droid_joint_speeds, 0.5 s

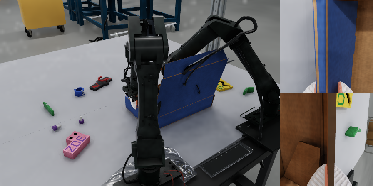R joints 49 129 81 -93 34 67, 226 -182 75, -2 -85 -53, -4 -53 85, 2. L joints -25 106 71 -50 -1 -27, 309 124 62, 8 -1 -100, -2 -100 1, 19. Camera -404 589 625, 71 -48 -51, -56 -83 0

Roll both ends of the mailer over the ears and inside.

[0.00, 0.01, 0.01, -0.01, 0.00, 0.00, 1.00, 0.01, 0.06, -0.06, 0.12, 0.01, 0.00, 0.80]
